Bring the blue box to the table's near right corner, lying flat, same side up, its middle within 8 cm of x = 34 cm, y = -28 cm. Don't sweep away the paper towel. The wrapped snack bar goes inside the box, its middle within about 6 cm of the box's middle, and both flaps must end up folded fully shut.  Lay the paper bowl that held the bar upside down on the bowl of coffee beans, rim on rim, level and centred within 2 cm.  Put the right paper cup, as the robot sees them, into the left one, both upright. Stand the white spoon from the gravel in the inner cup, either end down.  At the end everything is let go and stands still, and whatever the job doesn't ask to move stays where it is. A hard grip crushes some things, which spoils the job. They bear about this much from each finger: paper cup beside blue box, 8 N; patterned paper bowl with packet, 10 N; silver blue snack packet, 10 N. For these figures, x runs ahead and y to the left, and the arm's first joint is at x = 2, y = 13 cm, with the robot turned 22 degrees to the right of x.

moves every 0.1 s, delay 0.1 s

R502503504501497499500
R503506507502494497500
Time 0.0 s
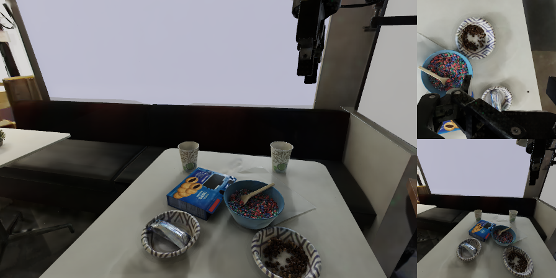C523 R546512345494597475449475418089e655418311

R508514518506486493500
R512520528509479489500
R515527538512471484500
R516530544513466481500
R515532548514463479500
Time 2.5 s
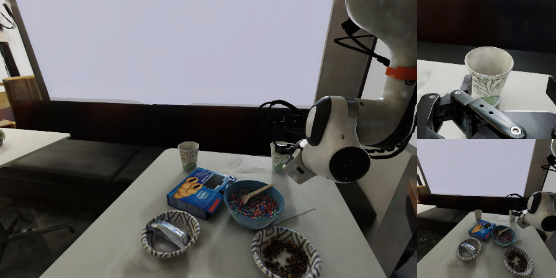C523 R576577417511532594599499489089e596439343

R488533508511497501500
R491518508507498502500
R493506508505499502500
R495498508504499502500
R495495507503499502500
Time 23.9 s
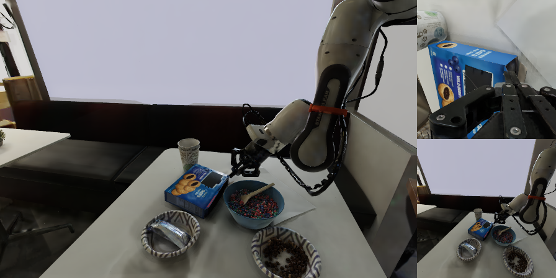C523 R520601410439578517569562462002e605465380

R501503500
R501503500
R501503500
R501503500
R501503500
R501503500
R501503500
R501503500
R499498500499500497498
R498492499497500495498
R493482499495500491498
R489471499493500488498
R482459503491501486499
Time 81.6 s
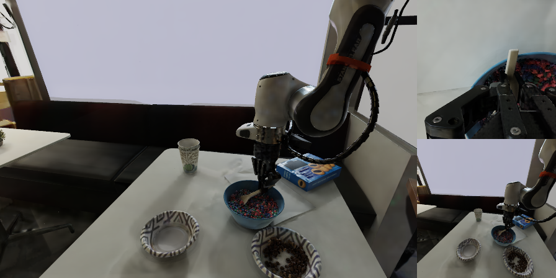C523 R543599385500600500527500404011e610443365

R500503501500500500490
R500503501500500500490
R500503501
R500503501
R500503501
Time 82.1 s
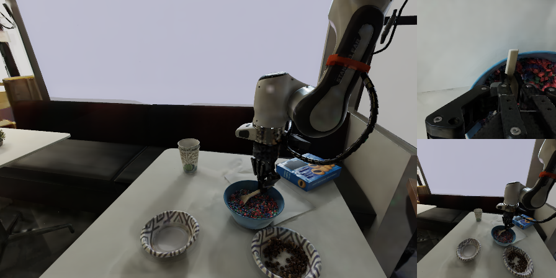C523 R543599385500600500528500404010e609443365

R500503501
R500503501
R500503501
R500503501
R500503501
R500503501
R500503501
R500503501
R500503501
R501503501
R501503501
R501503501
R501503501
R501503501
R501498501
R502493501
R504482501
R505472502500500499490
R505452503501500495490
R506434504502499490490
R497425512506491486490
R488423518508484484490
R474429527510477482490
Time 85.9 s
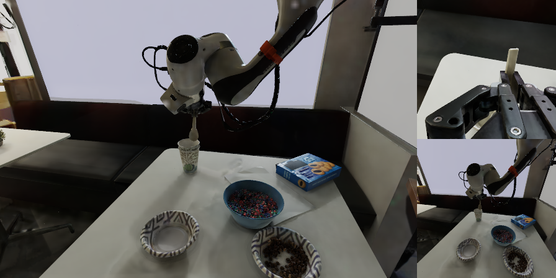C523 R486551441496562579600505501010e589455357

R476496519507483496490
R482495512505488496490
R488493506502493497490
R492493502501496498490
R495493500500497498490
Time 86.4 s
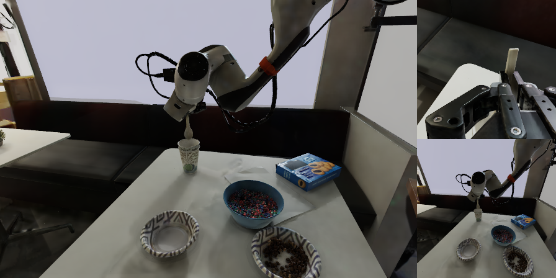C523 R479552447483555582598501519010e587460360

R497493500
R499494500
R499494500
R500495500
R501497500
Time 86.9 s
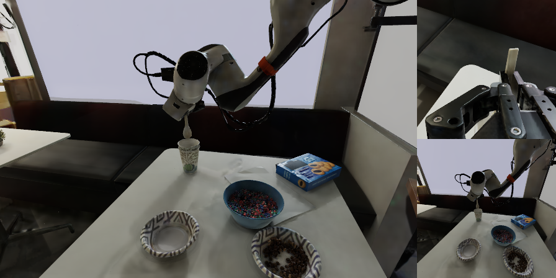C523 R477551447482554582598500522010e586460360

R502498499
R503499499
R503500499
R503500499
R503499498
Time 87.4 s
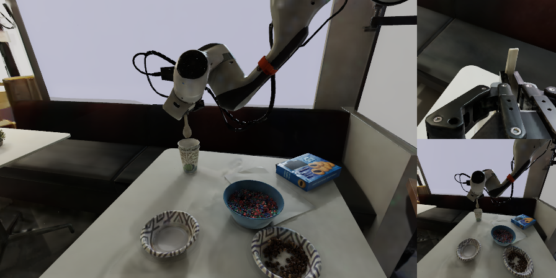C523 R477550448482554582598499522010e587460360

R502499498
R502499498
R502500497
R502500497
R502501498
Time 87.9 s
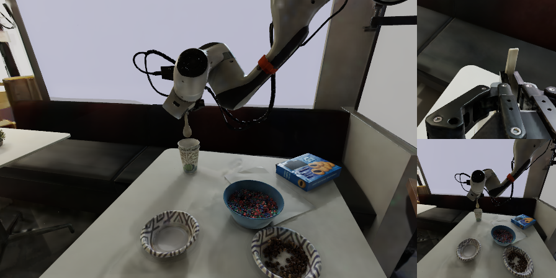C523 R477550448482555582598500522010e587460360

R502501498
R502500499
hold
hold
hold
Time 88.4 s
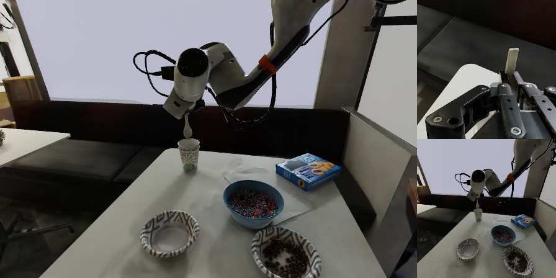C523 R478550447482555582598500522010e587460360

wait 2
R500505501
R500510501
R500525501
R499538501
R497550503
R495557505
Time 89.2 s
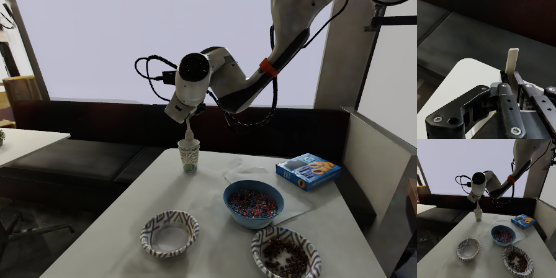C523 R479556446483557581598498522010e586461360

R492553507503500503490
R489547508504500503490
R486537508504499503490
R484530508504499504490
R484522508505499504490
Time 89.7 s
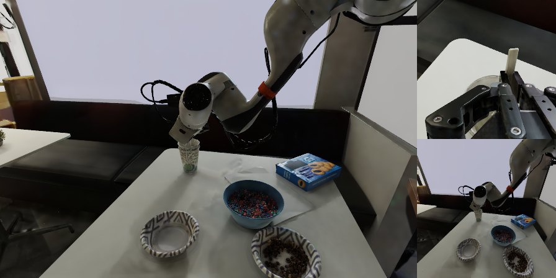C523 R482574445485559580598497520010e583470363

R485517508505499504490
R486512508505498503490
R487507508504498503490
R487504507504498503491
R488503507504499503490
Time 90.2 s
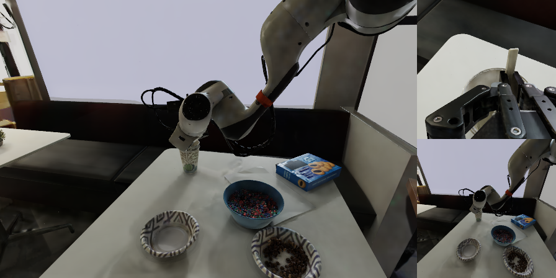C523 R481578446485558580598498520010e582474363

R488503506504499503515
R488504506504498503515
R490504505503499502515
R493503504502499502506
R495501503
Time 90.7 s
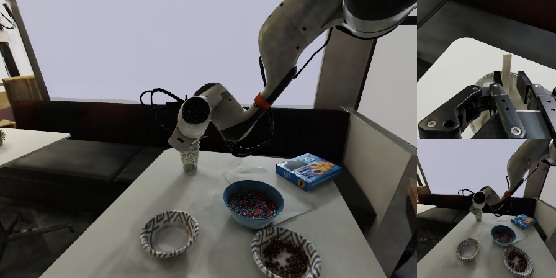C523 R479579447483556581598499521026e581476363

R498499502
hold
hold
R502499499
R502500499
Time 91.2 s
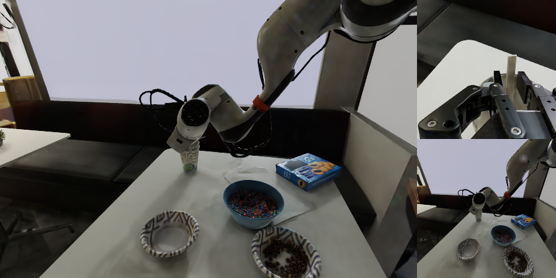C523 R477579448482555582598500522026e580478362

R502500499
R502500499
R502500499
R502500499
R502500499
R502500499
R502500499
R502500499
R502499499
R501499499
R501498499
R501498500
R501498500
R501498500
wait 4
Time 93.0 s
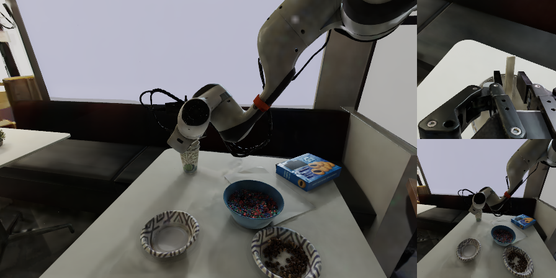C523 R478579448482555582598500522026e580477362

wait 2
R501497495
R501493491
R503484481
R505475473
R509466456496505500500
R513459444492509500500
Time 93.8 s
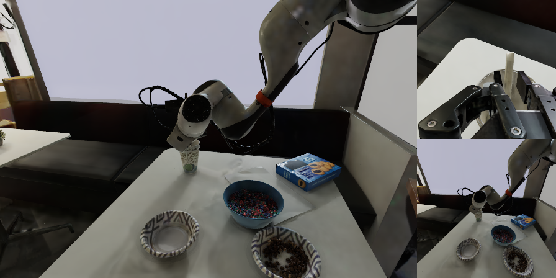C523 R478576443481556581597501522026e581472361

R516467429489513505500
R517478420489515510500
R519493414489517516500
R520504413489519520500
R519508414489520522500
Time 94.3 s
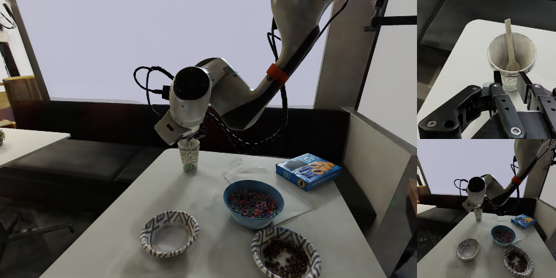C523 R479567416482564574598518508026e585456353

R518508416489521523500
R516508417489521523495e502478468
R515508418489521523495e501481468
R512510419489521523500
R511512420488520523500
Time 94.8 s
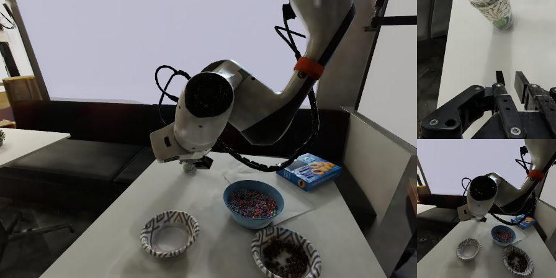C523 R483573382477570568586547481020e586449344

R510515421488520523500
R509518422487519522500
R507519423487519522500
R505520423488518522500
R502520431490516521500
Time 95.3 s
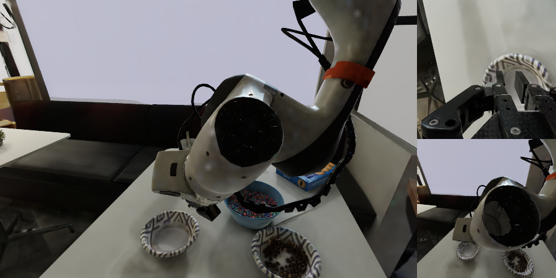C523 R488581349472574560562562452020e584447335

R499522438492514520500
R495527459498511516500
R492531478503508513500
R490529492505505508500
R487526500506503506500
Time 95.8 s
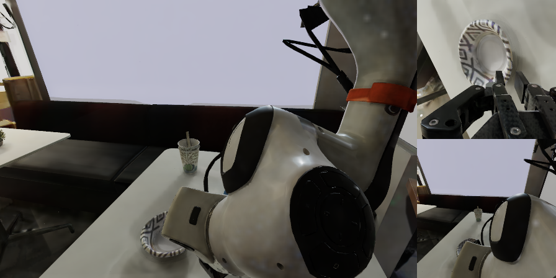C523 R492589329464572559540569439020e580449328

R484517505505502504500e484520490
R483509505504501503500e488515491
R484504504504500502500
R484502501503500501500
R486502501
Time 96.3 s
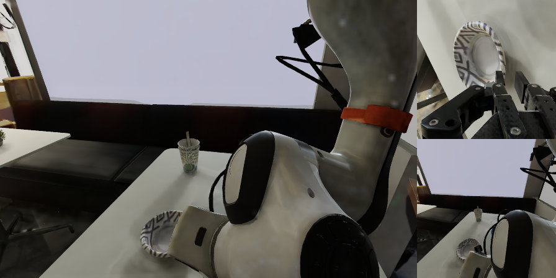C523 R492593329463570561536571440020e577453326

R486503501
R489504501
R493504501
R497503501
hold
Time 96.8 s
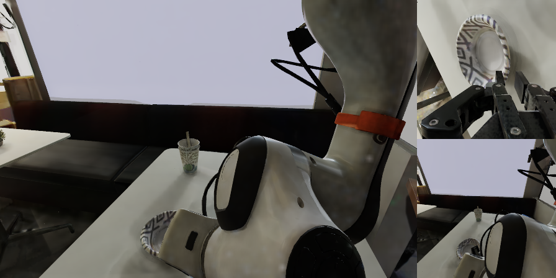C523 R488594329462568562535573441020e576455325

hold
R501498501
R501498500
R501498500
R502498500
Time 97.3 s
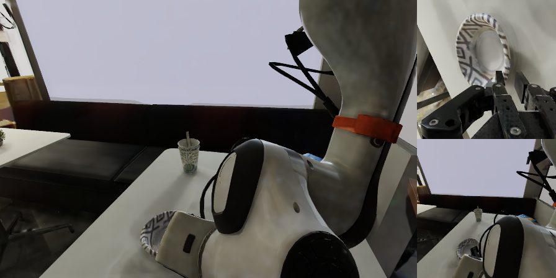C523 R488594330462568563536573442020e575456325

R502498500
R502498500
R502498500
R502498500
R500504504
R498509507
R493520515
R488530521
R484537522
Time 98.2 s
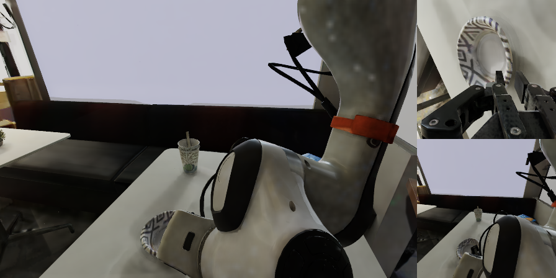C523 R488595332463568564535574442020e575457326

R481540520
R481537516498498501500
R482533513498498501500
R484527509497498501500
R486522507497498501500
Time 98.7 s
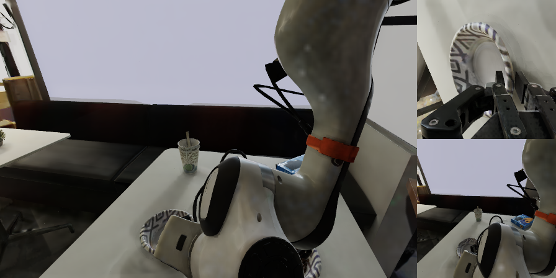C523 R484605340464567565535574443020e571465328

R488517503497497501500
R491513501498497501500
R493510499498497501500
R494509498498498501500
R494509498498498501490
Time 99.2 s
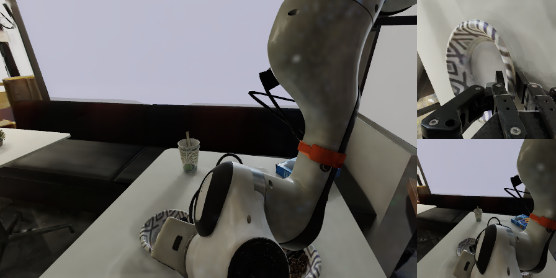C523 R482608342464567565535574442020e569468329

R495509498498498501490
R496508499498498501493
R498506500
R499504500
hold
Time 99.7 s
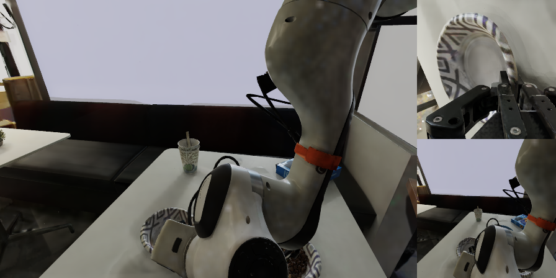C523 R481610342462568563536573442010e569469330

hold
hold
hold
hold
hold
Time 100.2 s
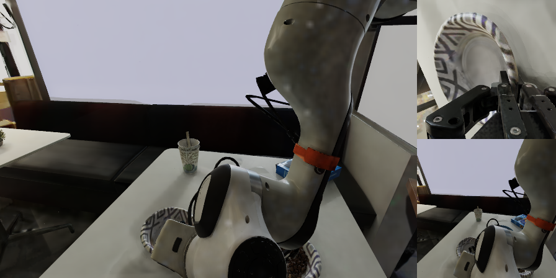C523 R481610342462568562536573442010e569470330

hold
hold
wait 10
R501498501503500501500
R501497501505500502500
R501496500510500505500
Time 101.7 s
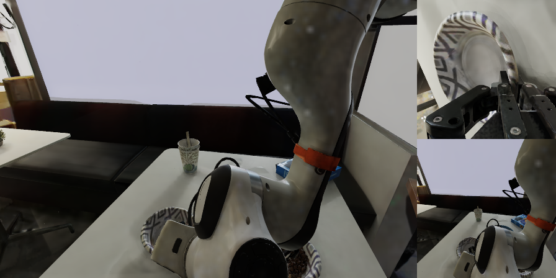C523 R481610341462568563535573442010e569470329

R502495500513500507500
R502491499516500509500
R502488498518501510500
R502479499521501512500
R502471500524501513500
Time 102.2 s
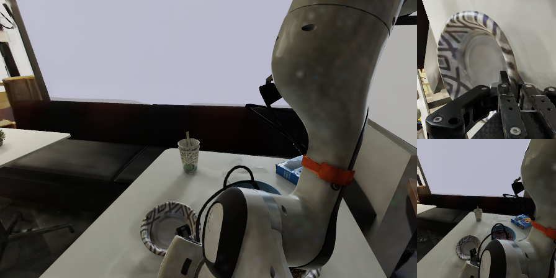C523 R481606341456552573527585456010e568471322

R508450504527503514500
R513432507528506515500
R519414509530508515500
R526401512530510514500
R532394512530512512500
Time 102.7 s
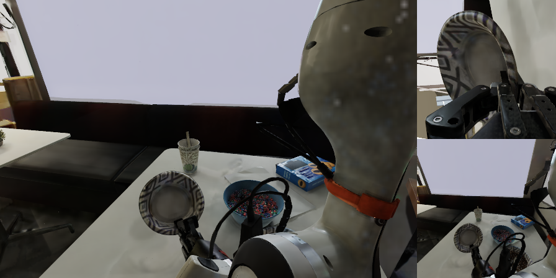C523 R483584342452513587506599489010e568470310

R535392512530513511500
R537393511530513509500
R538395511530514508500e518473477
R538396511530514506500e518475480
R538396509530515506500
